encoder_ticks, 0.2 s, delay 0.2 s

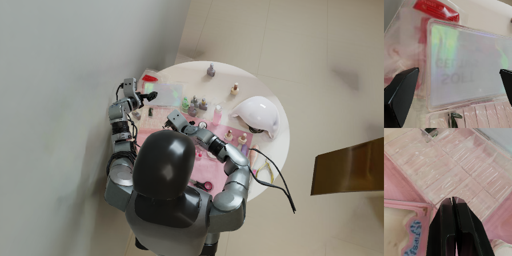R joints -73 -18 61 20 57 33 1, 333 100 27, 41 66 -62, 85 -53 -1, 0. L joints -59 27 28 30 -9 61 -26, 437 233 68, 80 -25 -54, -2 -91 40, 82. Camera -82 -69 897, 44 9 -90, 21 -98 0
1221,1844,2739,2275,2696,2427,2056,0,1381,2358,2369,2386,1945,2743,1751,82

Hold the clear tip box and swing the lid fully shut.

1224,1843,2745,2279,2696,2438,2052,0,1320,2356,2357,2566,1967,2615,1751,82
